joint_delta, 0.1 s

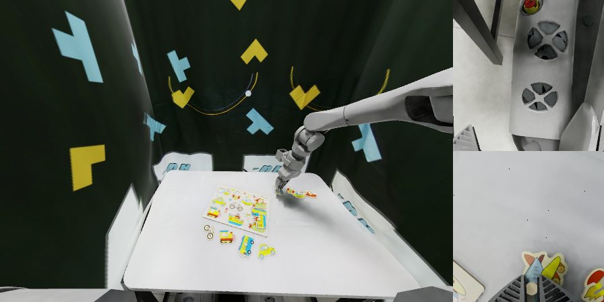R joints 42 -42 -139 -84 122 -48 -9, 430 -269 50, 19 7 -98, 37 -93 0, 11. L joints 150 2 0 -146 -14 51 10, -117 216 -151, 24 -1 -97, 12 -99 4, 119. Base. Camera -118 24 598, 86 -1 -51, -1 -100 1

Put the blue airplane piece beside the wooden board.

R500518507484478500517489 L500500500500500500500501 B500500500
